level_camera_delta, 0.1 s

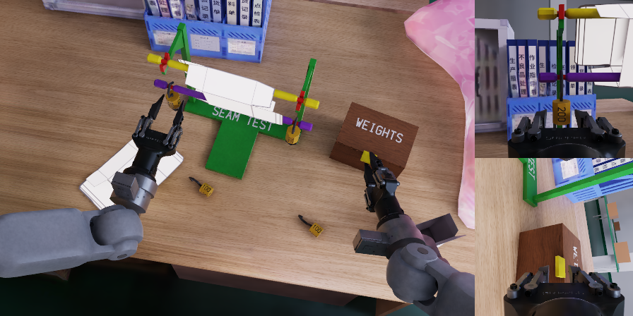R 286 1069 440, -9 40 91, 18 -89 41, 29. L -139 996 547, 31 0 95, 95 0 -31, 44. Camera 1163, 0 92 39, 100 0 0

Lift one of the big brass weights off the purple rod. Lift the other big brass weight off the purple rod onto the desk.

R500499492500500500499 L500500500500500500501
